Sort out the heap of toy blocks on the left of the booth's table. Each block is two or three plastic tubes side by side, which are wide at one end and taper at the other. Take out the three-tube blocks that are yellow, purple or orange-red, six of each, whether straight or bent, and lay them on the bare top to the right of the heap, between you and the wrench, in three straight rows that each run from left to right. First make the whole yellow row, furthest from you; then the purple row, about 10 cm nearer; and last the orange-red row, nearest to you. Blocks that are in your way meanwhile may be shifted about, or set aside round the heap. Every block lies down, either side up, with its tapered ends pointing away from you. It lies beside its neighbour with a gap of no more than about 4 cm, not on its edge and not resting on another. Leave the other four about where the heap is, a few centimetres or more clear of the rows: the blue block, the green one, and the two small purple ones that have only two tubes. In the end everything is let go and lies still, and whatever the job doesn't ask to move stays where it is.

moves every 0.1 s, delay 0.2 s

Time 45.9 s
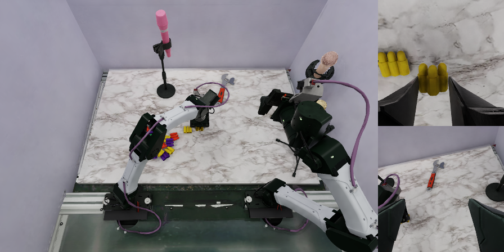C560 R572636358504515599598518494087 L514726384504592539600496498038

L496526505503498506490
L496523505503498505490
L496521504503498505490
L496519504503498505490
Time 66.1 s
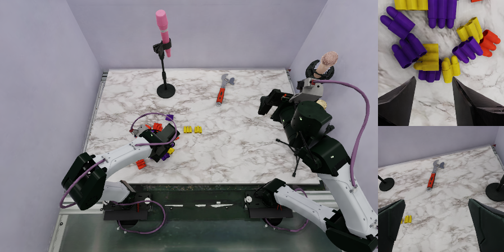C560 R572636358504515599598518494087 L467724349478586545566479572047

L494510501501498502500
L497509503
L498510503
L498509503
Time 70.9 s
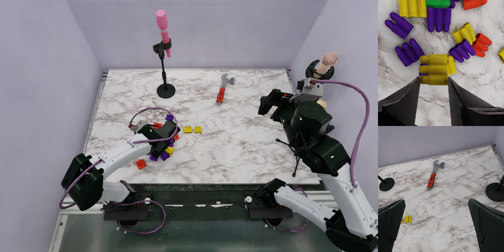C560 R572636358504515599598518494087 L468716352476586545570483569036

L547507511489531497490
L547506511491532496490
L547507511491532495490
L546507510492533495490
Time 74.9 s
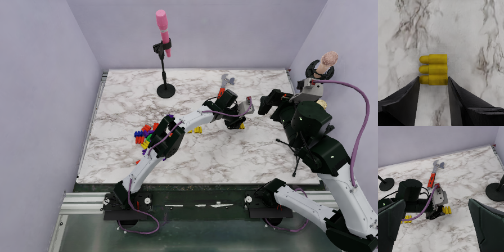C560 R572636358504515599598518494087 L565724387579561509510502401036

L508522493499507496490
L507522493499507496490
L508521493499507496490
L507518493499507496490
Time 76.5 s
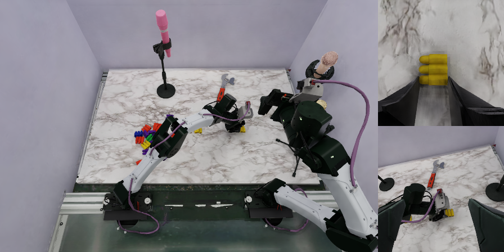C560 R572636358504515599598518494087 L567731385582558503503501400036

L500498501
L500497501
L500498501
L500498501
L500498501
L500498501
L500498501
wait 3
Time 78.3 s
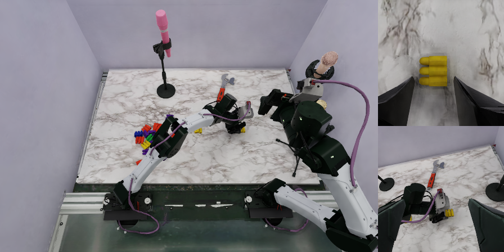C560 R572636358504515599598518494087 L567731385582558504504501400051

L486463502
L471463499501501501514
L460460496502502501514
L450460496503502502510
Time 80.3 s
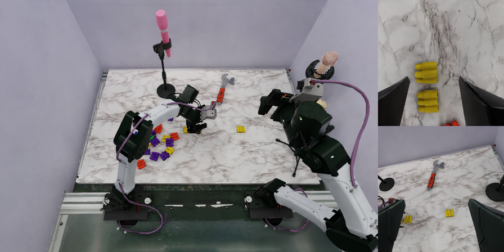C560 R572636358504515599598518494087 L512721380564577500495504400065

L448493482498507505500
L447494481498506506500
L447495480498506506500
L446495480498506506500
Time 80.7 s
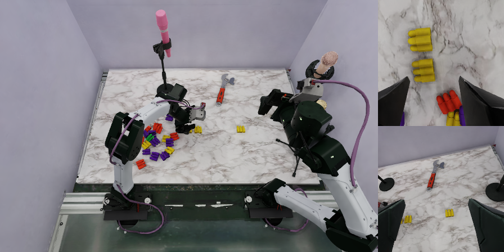C560 R572636358504515599598518494087 L498720379559580498491504400065

L447495481498506506500
L451497482498506506500
L461498482497505505500
L467500481497505504500
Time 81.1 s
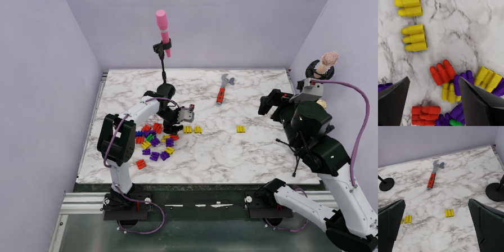C560 R572636358504515599598518494087 L484720377555583496488504401065

L472502481497504503500
L474503482497503503500
L477502484498503503500
L480500485498502502500
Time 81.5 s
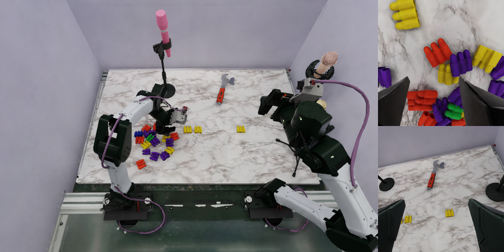C560 R572636358504515599598518494087 L477721376552585495485503401065

L482499485498502502500
L482499485497502501500
L483499486497501501500
L483500485497501501500
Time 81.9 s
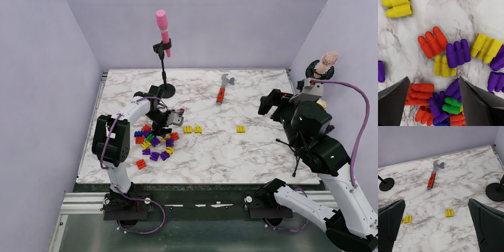C560 R572636358504515599598518494087 L473722375550586495483504402065

L486499485497501501500
L489498485497501501500
L492496486497501501500
L492496486497500500500
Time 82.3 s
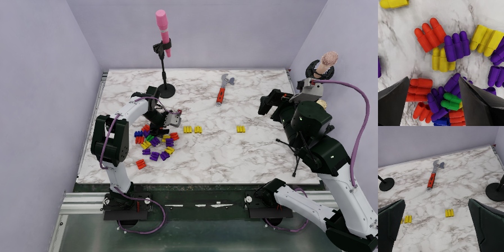C560 R572636358504515599598518494087 L471723375550587494482504402065

L493496486497500500500
L493496486497500500500
L494496488
L496497492
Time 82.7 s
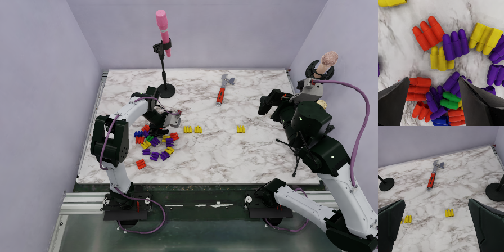C560 R572636358504515599598518494087 L470723374549587494482503402065

L498500495
L500501497
L501501499
hold
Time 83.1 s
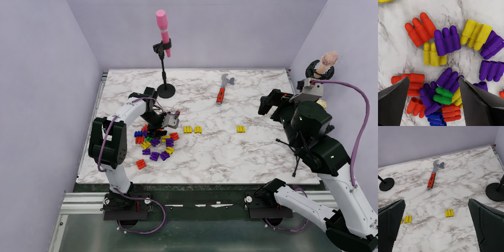C560 R572636358504515599598518494087 L468722372549587492482501402065

L502500501
L502500501
L502500501
L502500501
L502500501
L502500501
L502500501
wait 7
L502509501
L503517501499499500500
L503518500
L503522499
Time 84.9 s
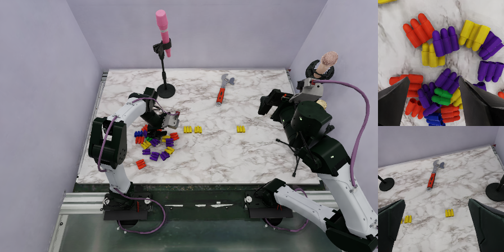C560 R572636358504515599598518494087 L469723372549587493482502402065

L504523499
L504522498
L505521498
L505518498
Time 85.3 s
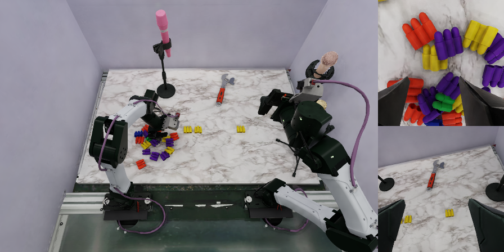C560 R572636358504515599598518494087 L469727372550587493483501401065

L505518498
L504518497
L504518496
L503515496
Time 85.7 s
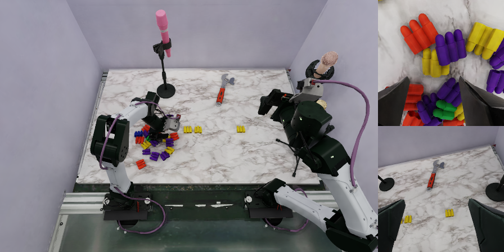C560 R572636358504515599598518494087 L470730372550586493483502401065

L503513496
L503512496
L503511495
L502511494497500501500
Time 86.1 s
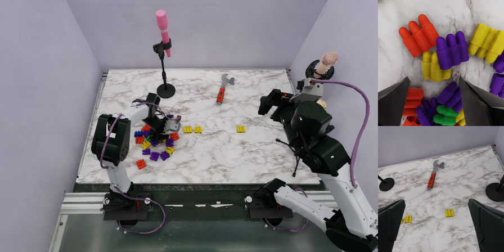C560 R572636358504515599598518494087 L470732373550586494483503401065

L502510494497500501500
L502509495497500501500
L502509495497500501500
L501508495
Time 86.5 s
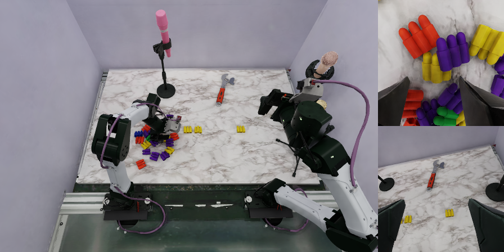C560 R572636358504515599598518494087 L470732372550586494484502401065

L500505497
L499502499
hold
hold
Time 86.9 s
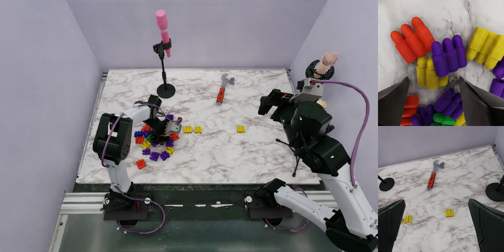C560 R572636358504515599598518494087 L471734371549587491483500401065

hold
L500499501500500500460
L500499501500500500460
L500499501500500500468
L500499501501500500485
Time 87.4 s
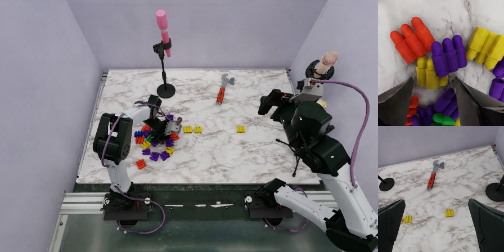C560 R572636358504515599598518494087 L471734371549587491483500401038

L500498501501500500485
L500498501501500500485
L500495501
L499491501
L499482501
L499472502
L499463502
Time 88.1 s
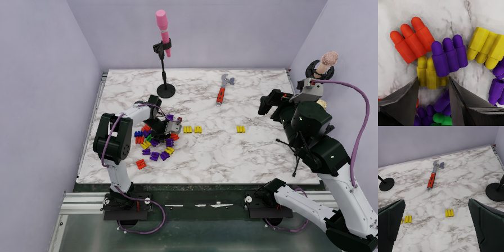C560 R572636358504515599598518494087 L471734371549587491483499401038

L498456502
L497463500
L497472498
L497482496
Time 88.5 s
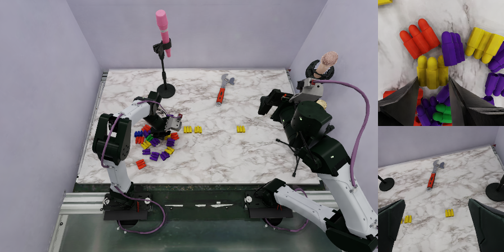C560 R572636358504515599598518494087 L471727372549587491483500401038

L497487496
L497487499
L497487500
L498487501
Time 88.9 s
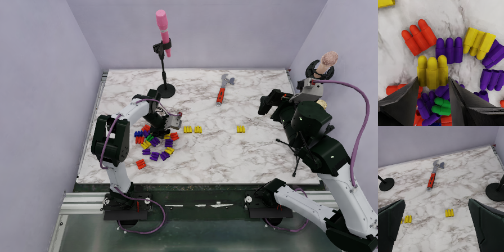C560 R572636358504515599598518494087 L471726371549587490483498401038

L499490502
L500494503
hold
L499502501
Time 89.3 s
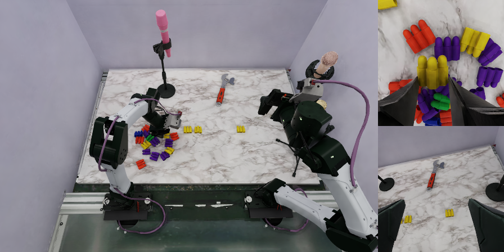C560 R572636358504515599598518494087 L471722371550587492483500401038

L499502501
L499502501
L499502501
L499502500
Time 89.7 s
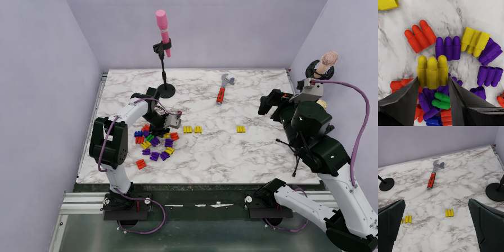C560 R572636358504515599598518494087 L471722371550587492483501401038

L499502500
L500502500
L500502500
L500502500
L500502500
L500502500
L500502500
hold
L500502500
hold
L510502502498493503490
L521502505497486506490
L528501507496479508490
L534501509496475509490
L532500511497472509490
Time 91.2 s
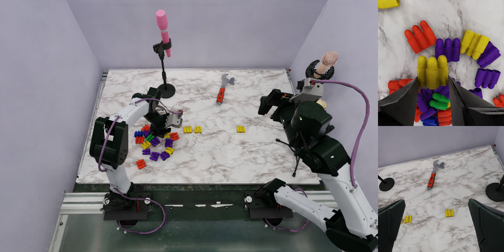C560 R572636358504515599598518494087 L474722371547588493490497400038

L528501512497469509490
L527501513498468509490
L527501512498468508490
L527500513499468507490
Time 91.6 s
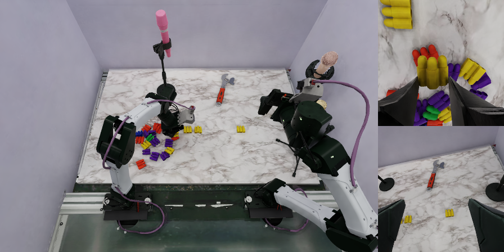C560 R572636358504515599598518494087 L484722372540592499514493401038

L527500512500468507490
L527500512501468506490
L528500512502468506490
L528500512503467505490
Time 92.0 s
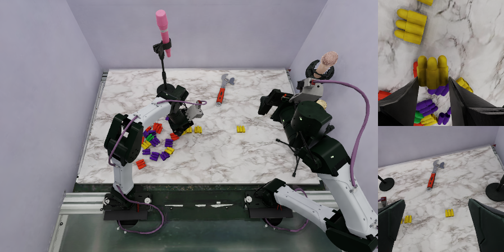C560 R572636358504515599598518494087 L491722374532594506540493409038

L528499513504467504490
L527499512504467503490
L527499513505467503490
L528499512505468502490
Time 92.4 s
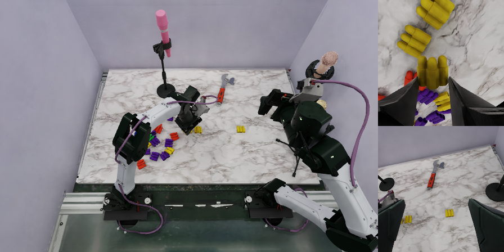C560 R572636358504515599598518494087 L500722376524596515564496423038

L528500511505468502490
L527500509505468502490
L526500508505467502490
L525500508506467502490
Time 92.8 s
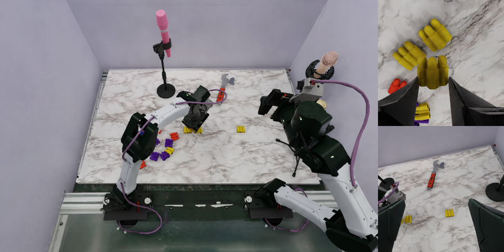C560 R572636358504515599598518494087 L509722379519595523582498442038

L525501508507467502490
L525502508507468501490
L525503508508468501490
L522505508508471500490
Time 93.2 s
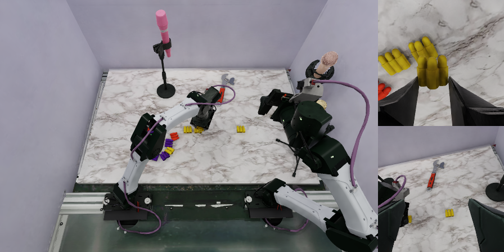C560 R572636358504515599598518494087 L518722381511594531594500467038

L520506508508473501490
L514510506507477501490
L512512507507481501490
L505515505506486502490
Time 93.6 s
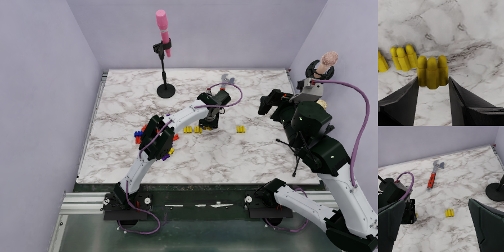C560 R572636358504515599598518494087 L526724382505593537599499489038

L502515505505491502490
L501511505505494502490
L501510505506496501490
L501513505505497502490
